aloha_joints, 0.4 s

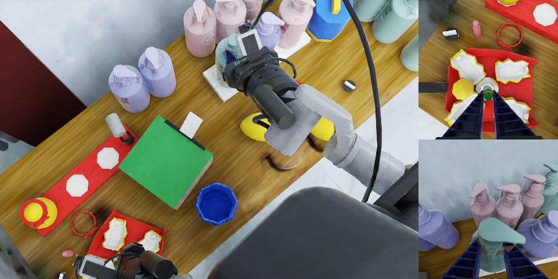R joints 4 -21 10 -119 15 52 -49, 431 -317 218, 83 -23 -51, -27 -96 0, 32. L joints 6 22 -37 -116 -19 81 17, 262 208 83, 44 24 -86, 50 -87 1, 16. Camera 173 -1 1135, 15 -14 -98, -68 -73 0
[0.104, 0.382, -0.645, -2.018, -0.328, 1.412, 0.303, 0.15, 0.075, -0.358, 0.176, -2.069, 0.268, 0.915, -0.855, 0.31]

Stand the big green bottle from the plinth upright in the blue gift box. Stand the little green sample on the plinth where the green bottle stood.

[0.086, 0.384, -0.660, -2.046, -0.314, 1.439, 0.353, 0.01, 0.068, -0.411, 0.176, -2.126, 0.194, 0.937, -0.894, 0.19]
